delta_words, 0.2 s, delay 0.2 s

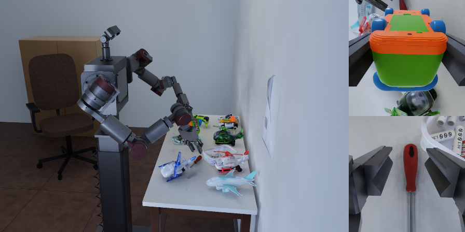R 125 810 1660, 32 85 42, 84 -5 -54, 36. L 98 732 1882, 28 58 -76, -30 81 50, 60. Camera 879, 0 34 94, 100 0 0

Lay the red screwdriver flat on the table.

R right 0 close 1 L right 16 up 2 away 38 tipaway 27 cw 14 tipright 38 close 11
